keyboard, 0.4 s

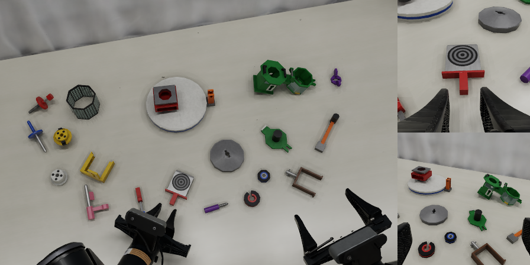R 233 799 212, -39 24 89, 90 -12 42, 100. L -73 949 245, 33 49 81, 92 0 -38, 29. Camera 986, 0 91 42, 100 0 0

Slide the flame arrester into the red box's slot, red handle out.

L> d10 f14 w23 x1
